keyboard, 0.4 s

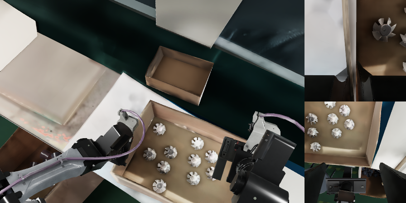R 215 725 145, 17 86 48, 95 -1 -32, 87. L -91 982 257, 36 85 38, 88 -17 -45, 6. Camera 1050, 0 91 42, 100 0 0

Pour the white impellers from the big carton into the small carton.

L> r25 w1 i1 x6
